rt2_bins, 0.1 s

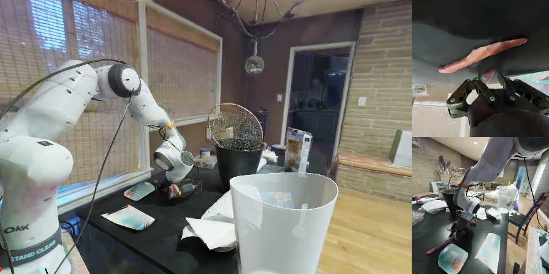R 565 267 13, 11 70 -71, -99 15 0, 52. Camera -18 -613 530, 70 68 -21, 70 -71 2

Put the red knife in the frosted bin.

0 128 128 129 127 129 128 220
